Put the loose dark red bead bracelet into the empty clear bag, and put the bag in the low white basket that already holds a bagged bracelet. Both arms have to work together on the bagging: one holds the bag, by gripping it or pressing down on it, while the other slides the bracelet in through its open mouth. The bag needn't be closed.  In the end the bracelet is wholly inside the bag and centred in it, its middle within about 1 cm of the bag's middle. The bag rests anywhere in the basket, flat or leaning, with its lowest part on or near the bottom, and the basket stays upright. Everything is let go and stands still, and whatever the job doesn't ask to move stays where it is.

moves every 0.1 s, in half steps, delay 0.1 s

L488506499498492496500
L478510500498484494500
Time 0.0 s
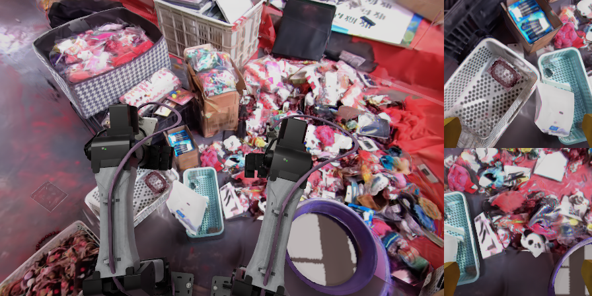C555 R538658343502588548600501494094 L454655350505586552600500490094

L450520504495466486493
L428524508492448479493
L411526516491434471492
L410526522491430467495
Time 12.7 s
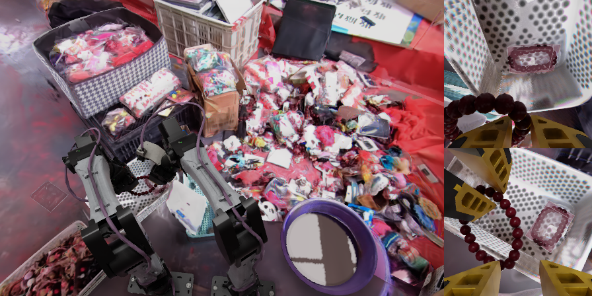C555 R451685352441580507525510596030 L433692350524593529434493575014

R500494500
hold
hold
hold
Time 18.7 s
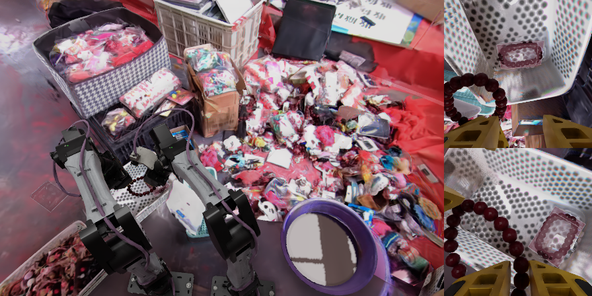C555 R444693353441581506525511596014 L424682352519593533438485577037

R498494502 L377526488494556551519
R498494502 L369538493491562557515
R498494502 L362544502491566561523
R498496502 L352546508493568565516
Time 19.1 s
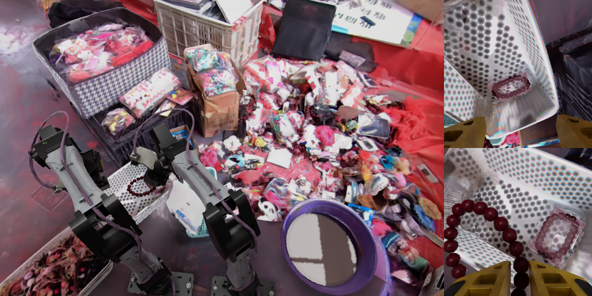C555 R444693353441581506525511596014 L407687351506596527465477591062

L344554509494568567524
L338558510492568567516
L334570506490568567517
L334582504486568567510
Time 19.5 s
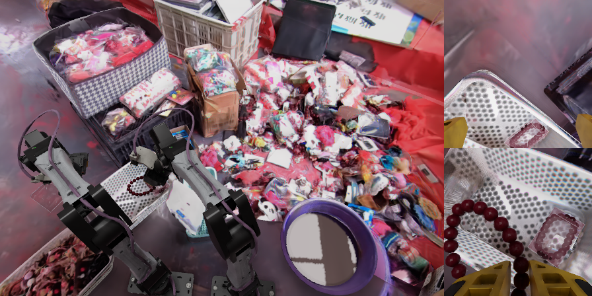C555 R444692353441581506525511596014 L385696352488596526502474597089

L339592496484564568506
L343592493484562568500
L363580492487556563500
L377566492489548557500
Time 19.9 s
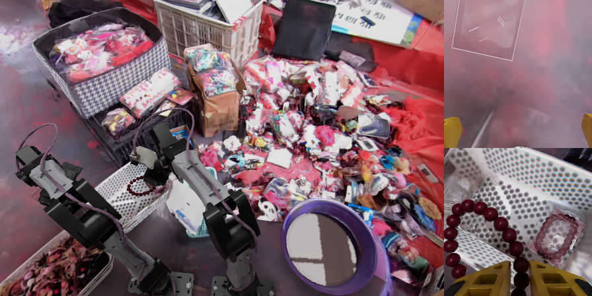C555 R444692353441581506525511596014 L366713350472593525535486592094

L405542494492536547500
L424524498495528539500
L448508498498516528500
L464502499500510520500
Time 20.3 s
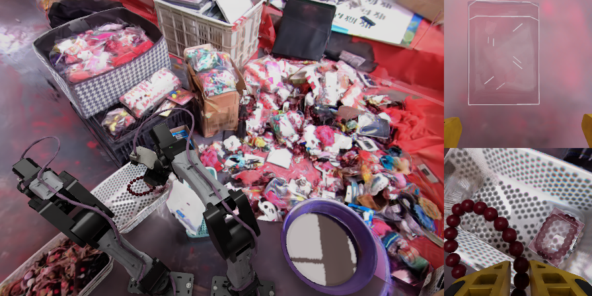C555 R444692353441581506525511596014 L356719350462588528551495586094

L476504496499504514500
L481506494499502510500
L485508491499500508500
L487508491499498506500
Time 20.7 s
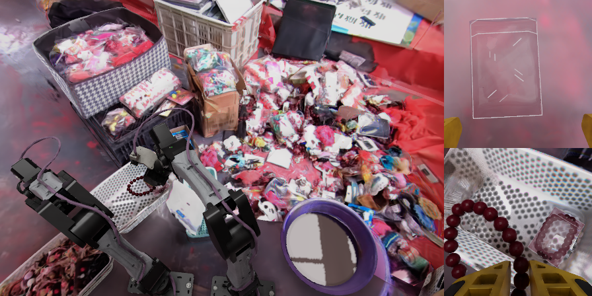C555 R444692353441581506525511596014 L355718350460587529554497584094

L487506491499498506500
L490502495
L494502497
hold
